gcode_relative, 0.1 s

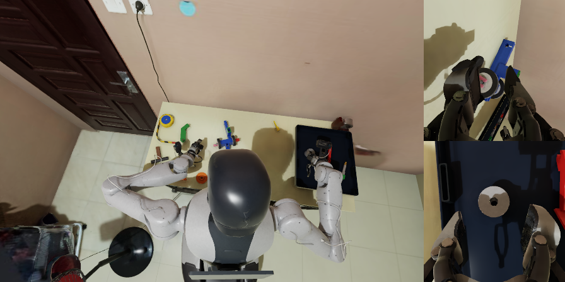R 346 -546 105, 67 -19 -72, -26 -97 1, 72. L 430 137 91, 77 -36 -52, 50 -15 85, 24. Camera 26 56 1227, 34 1 -94, -1 -100 -1

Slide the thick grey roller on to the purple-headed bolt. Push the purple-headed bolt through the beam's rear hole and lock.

T1 G91 G1 X0.0 Y0.0 Z0.0 A0.0 B0.0 C0.0 S71.8
T2 G91 G1 X0.9 Y5.4 Z1.7 A2.4 B-3.3 C-0.5 S24.3
